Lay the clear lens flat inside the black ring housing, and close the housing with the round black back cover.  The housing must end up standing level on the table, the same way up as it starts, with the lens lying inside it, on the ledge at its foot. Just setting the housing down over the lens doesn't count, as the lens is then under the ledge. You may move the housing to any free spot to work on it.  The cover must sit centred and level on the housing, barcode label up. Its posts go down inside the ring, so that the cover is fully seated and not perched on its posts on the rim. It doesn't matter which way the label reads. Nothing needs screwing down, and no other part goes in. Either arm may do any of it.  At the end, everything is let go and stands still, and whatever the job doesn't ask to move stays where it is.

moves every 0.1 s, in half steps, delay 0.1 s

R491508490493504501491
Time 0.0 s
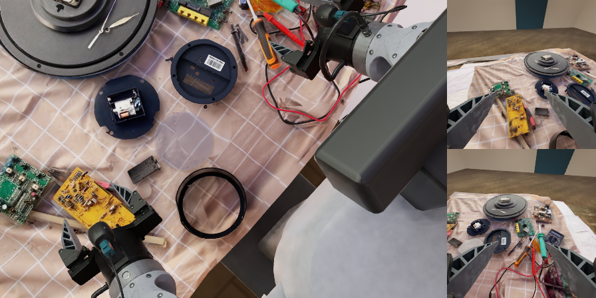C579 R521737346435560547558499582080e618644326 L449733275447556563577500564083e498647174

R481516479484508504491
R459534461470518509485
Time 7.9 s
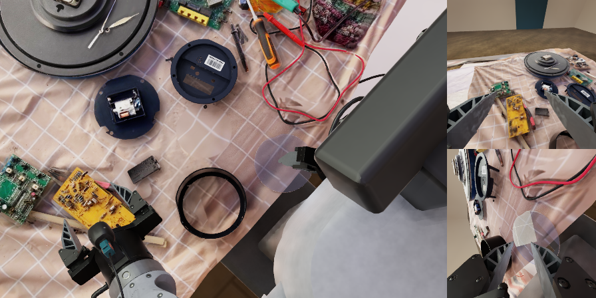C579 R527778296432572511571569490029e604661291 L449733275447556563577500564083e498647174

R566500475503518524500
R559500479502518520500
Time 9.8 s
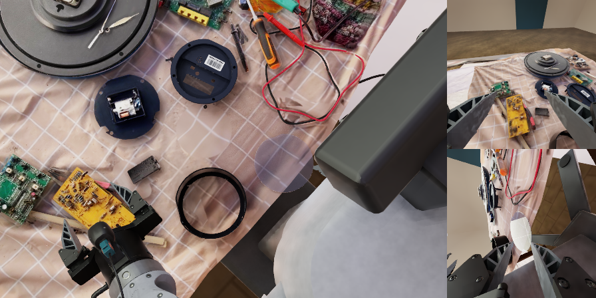C579 R539776293422557524555582483029e599663285 L449733275447556563577500564083e498647174

R496498501
R496498501
R496498501
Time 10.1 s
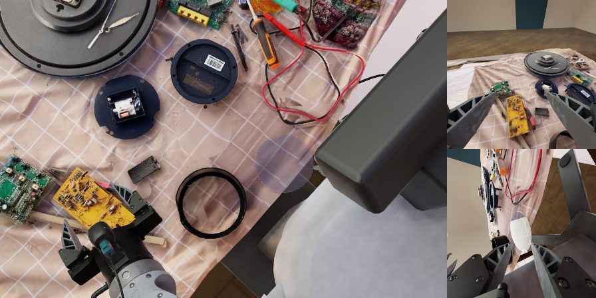C579 R539776293422557524555582483029e599663285 L449733275447556563577500564083e498647174

R493496501
R493496501
R496498501
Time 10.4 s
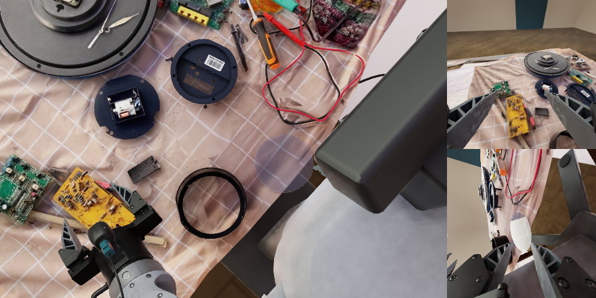C579 R538776293422557525555582483029e599663285 L449733275447556563577500564083e498647174

hold
hold
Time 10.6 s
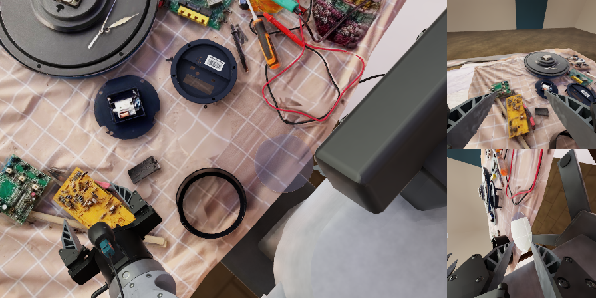C579 R539776293422557524555582483029e599663285 L449733275447556563577500564083e498647174

R496498501
R496498501
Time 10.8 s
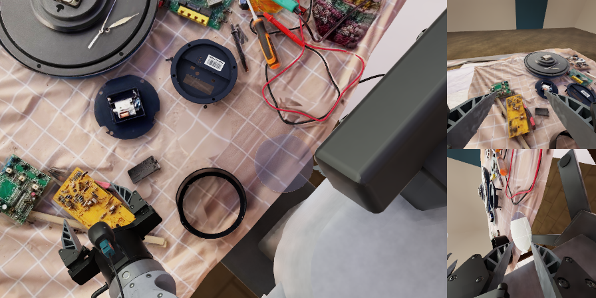C579 R539776293422557524555582483029e599663285 L449733275447556563577500564083e498647174

R496508501
R496518501
R491532502
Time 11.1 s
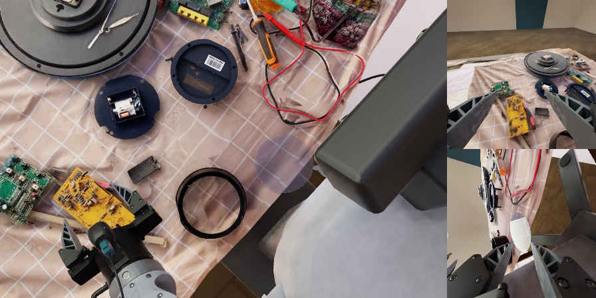C579 R539778293422557524554582483029e595665286 L449733275447556563577500564083e498647174

R489542502
R474532507
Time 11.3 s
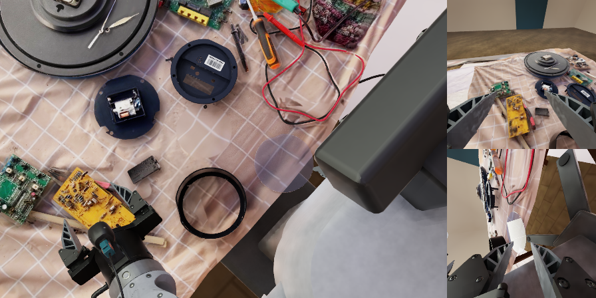C579 R539782293421557525554582483029e587668287 L449733275447556563577500564083e498647174

R458522511
R461508511
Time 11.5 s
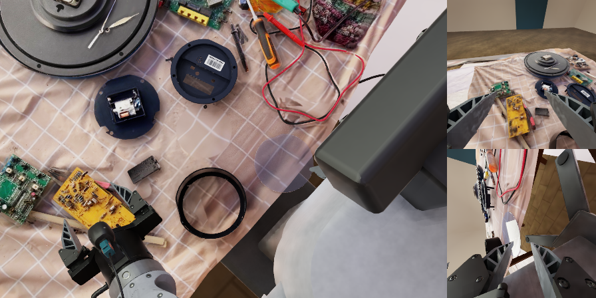C579 R536784294422558524555582483029e578671289 L449733275447556563577500564083e498647174

R473502509
R487498504501500501471
